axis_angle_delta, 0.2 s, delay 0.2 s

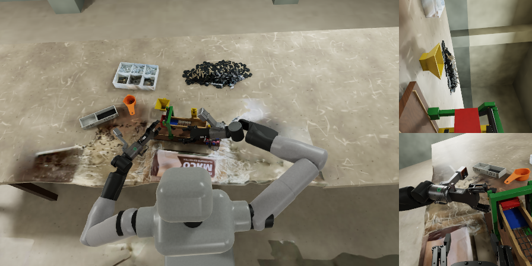R 404 39 171, 15 93 -34, 94 -25 -25, 63. L 495 176 110, 77 -63 -4, -1 -7 100, 60. Camera -122 -22 1145, 48 -1 -88, -5 -100 -1

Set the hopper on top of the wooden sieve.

right position: 0.0 0.0 0.0; rotation: 0.63 -0.01 0.78 0.1; gripper: 6.4
left position: -1.0 0.9 0.1; rotation: 0.03 -0.13 0.99 0.2; gripper: 6.0
